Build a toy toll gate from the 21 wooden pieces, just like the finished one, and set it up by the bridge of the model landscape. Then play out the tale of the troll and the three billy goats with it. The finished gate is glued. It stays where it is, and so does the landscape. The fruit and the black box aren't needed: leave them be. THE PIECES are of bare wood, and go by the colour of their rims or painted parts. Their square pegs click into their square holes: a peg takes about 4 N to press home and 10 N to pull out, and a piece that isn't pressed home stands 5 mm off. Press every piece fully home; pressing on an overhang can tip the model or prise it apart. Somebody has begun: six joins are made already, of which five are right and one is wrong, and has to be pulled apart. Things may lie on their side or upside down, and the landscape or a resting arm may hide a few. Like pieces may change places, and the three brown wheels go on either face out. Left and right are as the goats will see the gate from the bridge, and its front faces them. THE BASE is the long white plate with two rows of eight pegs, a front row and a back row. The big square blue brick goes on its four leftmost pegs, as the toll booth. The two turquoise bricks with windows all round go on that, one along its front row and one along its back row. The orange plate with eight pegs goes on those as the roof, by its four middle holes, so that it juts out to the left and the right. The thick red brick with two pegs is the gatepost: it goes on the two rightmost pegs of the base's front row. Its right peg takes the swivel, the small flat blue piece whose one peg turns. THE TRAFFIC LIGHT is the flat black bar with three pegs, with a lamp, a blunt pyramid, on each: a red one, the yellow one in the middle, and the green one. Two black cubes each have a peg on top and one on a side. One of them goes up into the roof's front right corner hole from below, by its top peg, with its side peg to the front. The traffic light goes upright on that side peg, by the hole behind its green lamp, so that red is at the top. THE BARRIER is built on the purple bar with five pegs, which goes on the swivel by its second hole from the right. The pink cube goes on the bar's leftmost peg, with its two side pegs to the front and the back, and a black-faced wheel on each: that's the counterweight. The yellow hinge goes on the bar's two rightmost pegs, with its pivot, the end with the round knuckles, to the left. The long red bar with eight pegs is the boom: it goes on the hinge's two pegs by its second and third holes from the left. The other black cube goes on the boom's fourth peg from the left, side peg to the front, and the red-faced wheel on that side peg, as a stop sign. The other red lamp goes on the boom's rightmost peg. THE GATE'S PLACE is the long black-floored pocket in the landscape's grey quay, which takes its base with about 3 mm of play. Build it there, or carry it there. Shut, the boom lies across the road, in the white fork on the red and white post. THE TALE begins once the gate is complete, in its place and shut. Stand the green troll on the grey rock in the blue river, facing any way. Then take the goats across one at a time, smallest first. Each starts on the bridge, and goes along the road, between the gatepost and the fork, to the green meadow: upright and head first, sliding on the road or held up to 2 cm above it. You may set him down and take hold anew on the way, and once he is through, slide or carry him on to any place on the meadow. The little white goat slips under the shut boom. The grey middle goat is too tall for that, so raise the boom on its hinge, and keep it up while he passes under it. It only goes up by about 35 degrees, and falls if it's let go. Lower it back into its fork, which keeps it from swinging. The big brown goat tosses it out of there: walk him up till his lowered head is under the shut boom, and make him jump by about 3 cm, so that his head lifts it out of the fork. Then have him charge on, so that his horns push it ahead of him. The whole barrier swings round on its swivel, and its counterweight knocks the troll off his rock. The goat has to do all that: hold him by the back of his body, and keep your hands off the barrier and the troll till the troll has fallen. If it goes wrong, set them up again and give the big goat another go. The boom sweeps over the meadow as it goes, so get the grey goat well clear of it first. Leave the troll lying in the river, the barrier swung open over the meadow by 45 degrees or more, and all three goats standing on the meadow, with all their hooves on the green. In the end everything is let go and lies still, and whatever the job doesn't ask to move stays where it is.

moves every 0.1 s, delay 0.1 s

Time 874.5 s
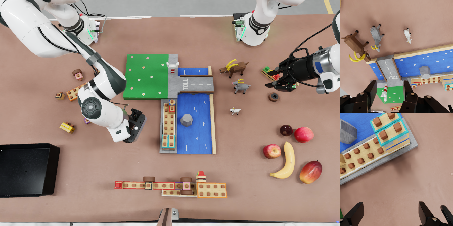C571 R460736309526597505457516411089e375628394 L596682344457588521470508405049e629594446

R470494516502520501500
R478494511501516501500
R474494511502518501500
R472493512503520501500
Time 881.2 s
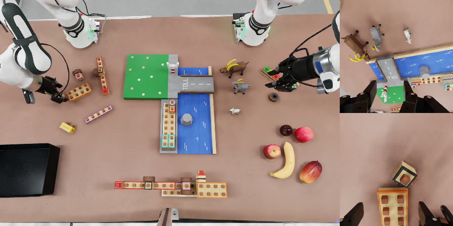C571 R356750361523597513451500587089e357598431 L596682344457588521470508405049e629594446

R503507504
R505515505
R507520505
R508523504
R510524502
R510523500
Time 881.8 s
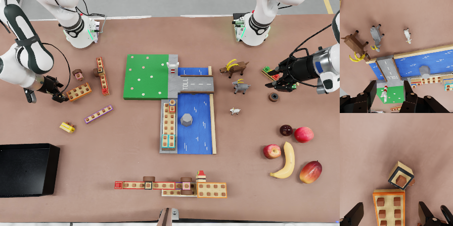C571 R356753364521597513451499587089e356599430 L596682344457588521470508405049e629594446

R510522499
R510520499
R510517498
R510516498
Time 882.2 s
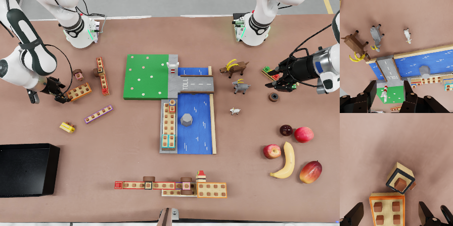C571 R357757364521597513451499587089e355600427 L596682344457588521470508405049e629594446

R510516498
R510515498
R509513498
R508511498
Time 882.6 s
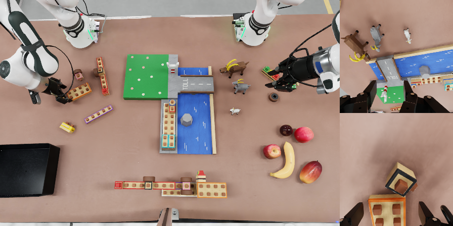C571 R357759364521597513452499587089e355601425 L596682344457588521470508405049e629594446

R508510498
R508509497
R507508498
R504506498
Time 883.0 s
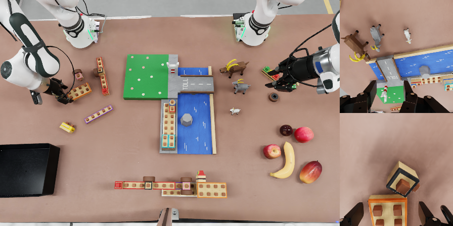C571 R359761364522597513451499587089e355601424 L596682344457588521470508405049e629594446

R502503498
R500500497
R499499497
R499498497
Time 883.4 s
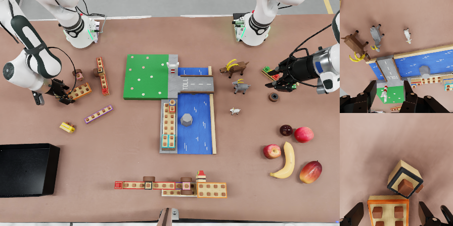C571 R359762364522597513451500587089e355602423 L596682344457588521470508405049e629594446

hold
hold
hold
R500500502
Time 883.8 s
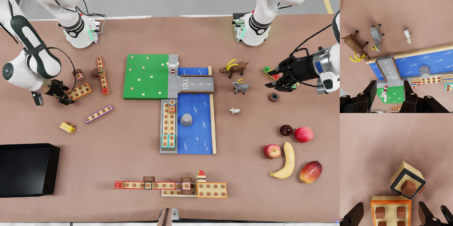C571 R359762363522597513451500587089e355602423 L596682344457588521470508405049e629594446

R500500502
R500500502
R500500502
R500500502
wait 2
R500499502500500500460
R500499501500500500460
R499499501500500500460
R499499501500500500460
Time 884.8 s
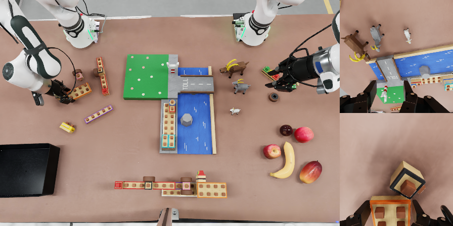C571 R359762363522597513451500587067e355602422 L596682344457588521470508405049e629594446

R499499501500500500460
R499499501500500500460
R499499501500500500460
hold
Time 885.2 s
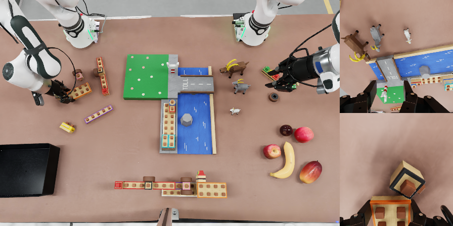C571 R359762364522597513451500587063e355602423 L596682344457588521470508405049e629594446

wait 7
R500493500
R500486500
R500479500
R500474499
R498470499
R497470499
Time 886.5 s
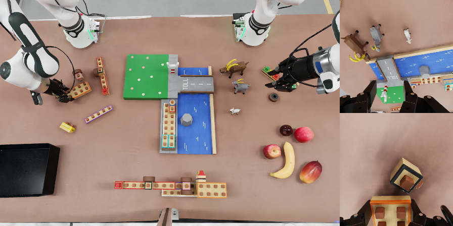C571 R360758364523596514450500587063e356601426 L596682344457588521470508405049e629594446

R493469499500506502490
R490469499500510503490
R485468498500517503490
R481467497500521503490
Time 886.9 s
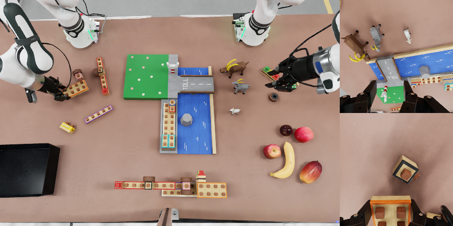C571 R358750362524596512454501589063e357598432 L596682344457588521470508405049e629594446

R478468497500524503490
R478469496500526502490
R477472495500527501490
R476474493500527501490
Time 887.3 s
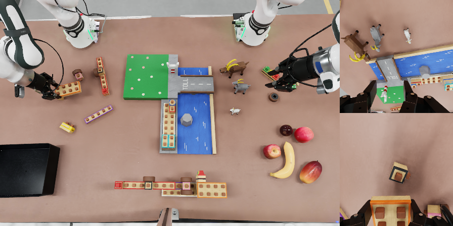C571 R352741360525597506475500597063e358596439 L596682344457588521470508405049e629594446

R478487494501526500490
R482499494501523500490
R489505496501517500490
R493510496501512500490
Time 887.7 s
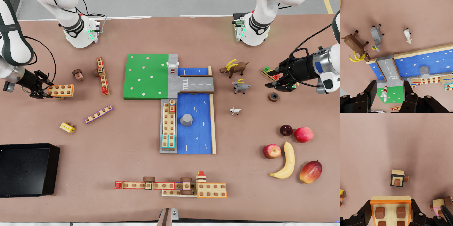C571 R345737359526596501498500600063e358595443 L596682344457588521470508405049e629594446

R496514495500508501490
R497516494500507502490
R497518494500506502490
R497518494500505502490
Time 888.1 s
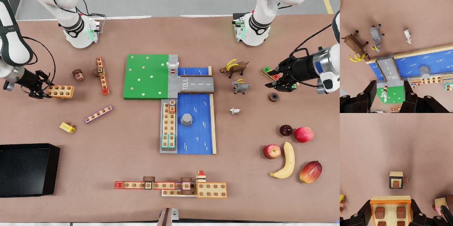C571 R345739360527596500504499600063e358595442 L596682344457588521470508405049e629594446

R498517493500505502490
R498517493500504502490
R499513493500504502490
R500510493500503502490
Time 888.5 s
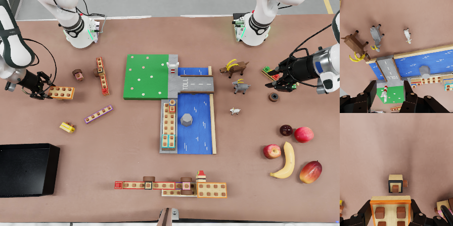C571 R344742360527596499507499600063e357596440 L596682344457588521470508405049e629594446

R500508492499503502490
R500506492499502502490
R500506492
R500506493
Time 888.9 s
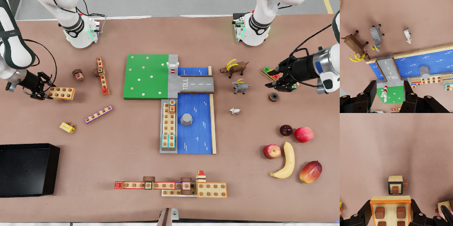C571 R344743360527596499507499600063e356596439 L596682344457588521470508405049e629594446

R501506494
R502504495
R501502497
R500500497
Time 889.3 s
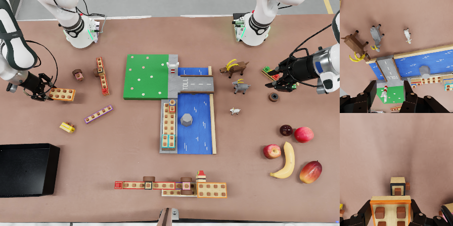C571 R344745359526597498508500600063e356596438 L596682344457588521470508405049e629594446

R499499498
R499498498
R499498498
hold
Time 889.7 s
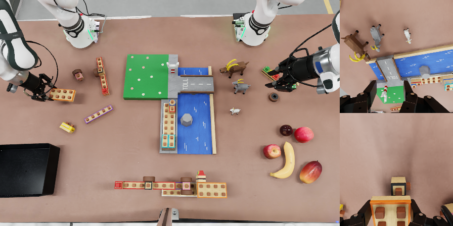C571 R344745358525597498509500600063e356596437 L596682344457588521470508405049e629594446

hold
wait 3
R500505501
R500508501
R500510501500501499490
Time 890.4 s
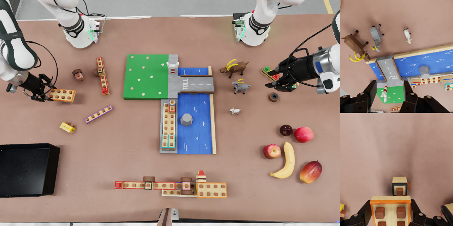C571 R344745358525597498509500600063e356596437 L596682344457588521470508405049e629594446

R500511500
R499511498
R499511498
R499510498
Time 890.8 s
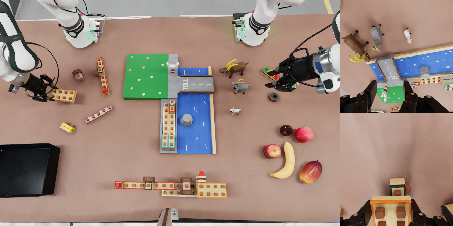C571 R345748359526596499511498599063e355597435 L596682344457588521470508405049e629594446

R499510498
R500507497499497500490
R500505497499497500490
R500503497498497500490
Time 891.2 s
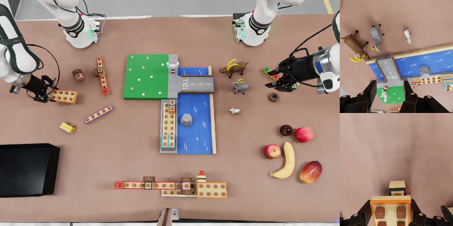C571 R344750359527596499512498599063e354598433 L596682344457588521470508405049e629594446

R500502498498497501490
R500501498498498501490
hold
R500502500
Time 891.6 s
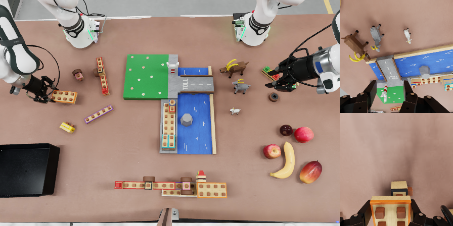C571 R344750358526596498510499599063e354598432 L596682344457588521470508405049e629594446

R500503500
R500503501
R500503501
R500502501
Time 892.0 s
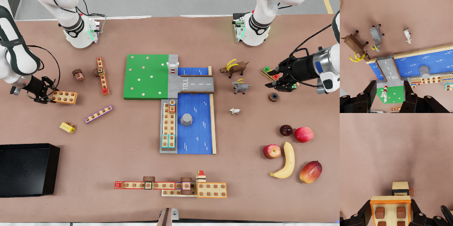C571 R344751357526596498509500600063e354598432 L596682344457588521470508405049e629594446

hold
hold
R500501501
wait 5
R500501501
hold
hold
R500501501
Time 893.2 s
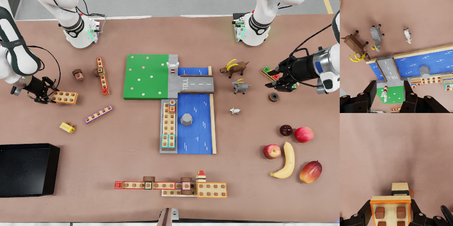C571 R344752358526597498510500600063e354598431 L596682344457588521470508405049e629594446

hold
R500502500
R501502500
R501503500
R501503500
R500504501
R500506502501499500490
R501507504
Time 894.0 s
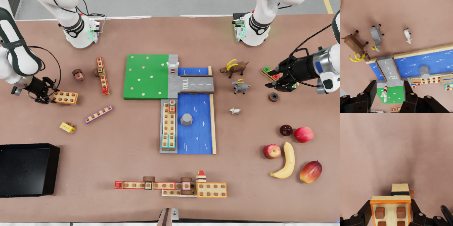C571 R344752358526597497510500600063e354599430 L596682344457588521470508405049e629594446

R501509505
R501510506502499499490
R501511507
R501512507
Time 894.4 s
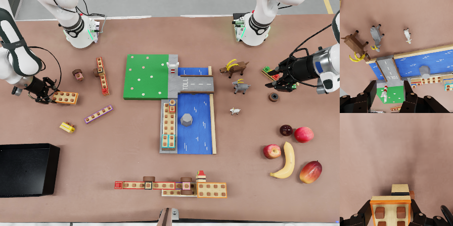C571 R344753358526597498509500600063e353599430 L596682344457588521470508405049e629594446

R500512508503500500490
R500506504
R500502502501500500490
R500502502
R500502502
R500502502
R500502502
R500502502
R500502502
R500502502
R500502502
R500502502
R500502502
R500502502
R500502502
R500502502
R500496502 L486497495500499501535
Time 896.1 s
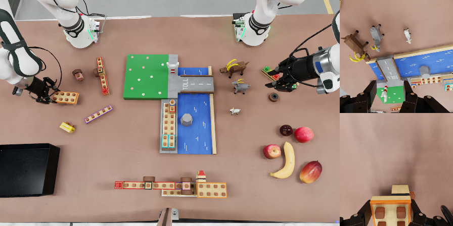C571 R344754358526597498509500600063e353599429 L596682344457588521470508405049e629594446

R500490502 L472494491499497502535
R500488502 L469493489499497503535
R500484502 L459489486499496505522
R500479502 L454486484500494506510
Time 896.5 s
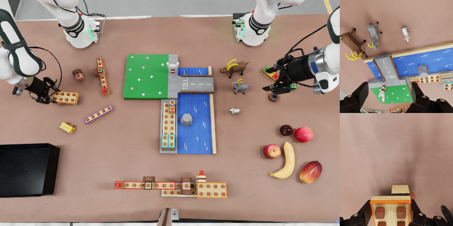C571 R344754358526597498509499600063e353599430 L590681342457588519472507404085e628594446

R500474501 L451485481500493507500
R502470499 L449485479500493507500
R504466497 L448487477500493508500
R505464496 L448488477500493508500
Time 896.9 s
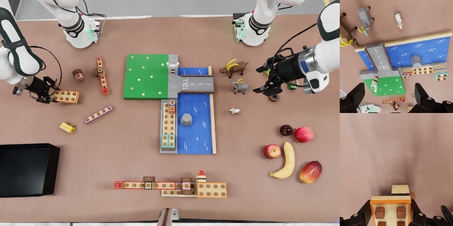C571 R345752359526597500508498600063e354599431 L579677339452587515476504403084e627594446

R514462494499500499490 L448488476501493508500
R522461492 L448487476501493508500
R527461491499500498490 L448487476501493508500
R534460488498499497490 L448487476501493508500
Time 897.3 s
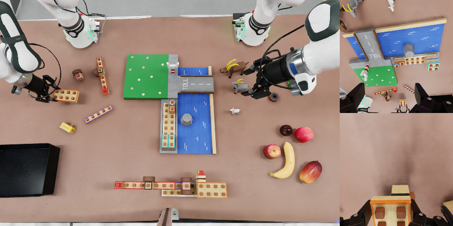C571 R350746358528596501509497600063e356597435 L564674334446583511483502401084e624595443

R539461486498499497490 L448488477501493508500
R543461484498500496490 L448488477501493508500
R533466486498501496490 L461491481501495507500
R535467486498501495490 L461492481501495507500
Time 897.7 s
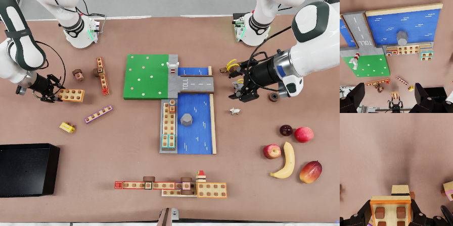C571 R359741356529596502507496600063e359596438 L552671330442581508488501401084e621595440

R538467485497501494490 L459492480501494507500
R544466483497501494490 L453491479501493508500
R536469485497501495490 L461493482501495507500
R539468485498501494490 L459495482501495507500
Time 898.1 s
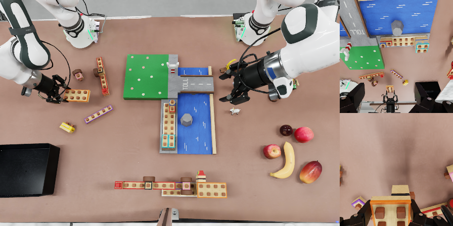C571 R369738353532595502506496600063e361596439 L542669327438578505493500400084e618596438

R541467484498501493490 L457497481501495507500
R545466483498501493490 L452497480501494507500
R536469485497501494490 L460498483501496506500
R539469485497501494490 L462504485501496506500
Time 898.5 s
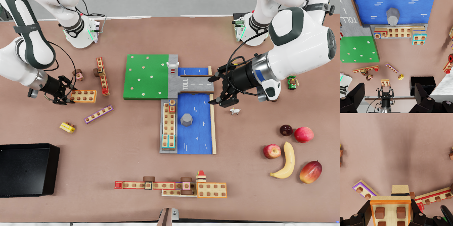C571 R380734350536593502505496600063e363595440 L532669324435576502497500400084e615597435

R541468485498501493490 L464508486501496506500
R546467483498501492490 L462512487502495507500
R537469485498501494490 L469510489502496506500
R539470484498500493490 L472512490502497505500
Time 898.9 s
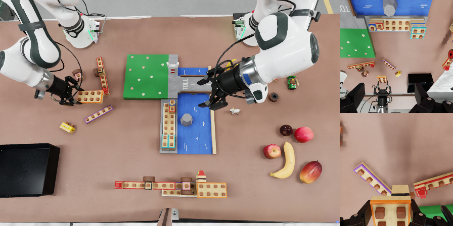C571 R391731347539592502504496600063e364595440 L523671322432574500500500400084e611599433

R542470483498500493490 L474513491501498504500
R547469481499500492490 L474515491501498504500
R539473483499501493490 L478511491501499504500
R541474483499501492490 L483507492501499504500
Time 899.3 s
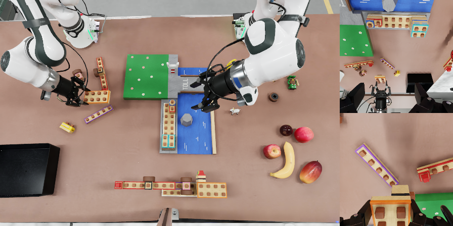C571 R401726345543590501503497600063e366596440 L517676322432573499501500400084e609600431

R543474482499501492490 L488502491501499504500
R548473480499500491490 L491498491500499504500
R540475482499500492490 L492497492500499504500
R542475481499500492490 L492498492500499504500
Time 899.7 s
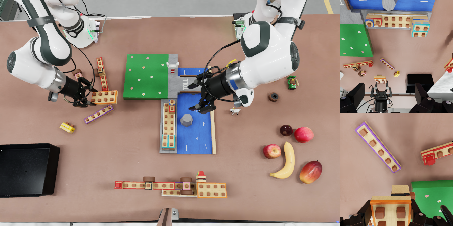C571 R412723342546589501503497600063e367596438 L515677322431573499502501400084e607601430

R543474481500500492490 L493500493
R548472479500500491490 L496501495
R540474482500500492490 L498501496
R542473482499500492490 L500500498
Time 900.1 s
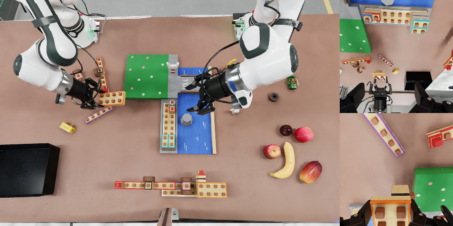C571 R422720339550587502501497600063e367597435 L513677320429571499503501400084e606601429

R544473482499501491490
R550470480499501491490 L502499501
R540473482499501492490 L502499501
R542473481499500492490 L501499502
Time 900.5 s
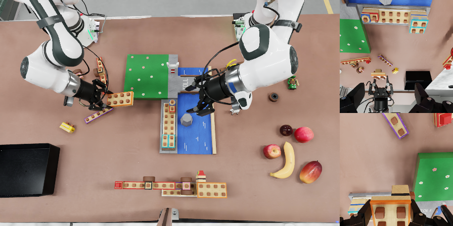C571 R435716336555584502500497600063e368598432 L513677319429571499502500400084e606602428

R543473479499501492490 L500499502
R549471478499501492490 L500499503
R540474480499501493490e509505490 L500499502
R542473479498501492490e511506490 L501499502
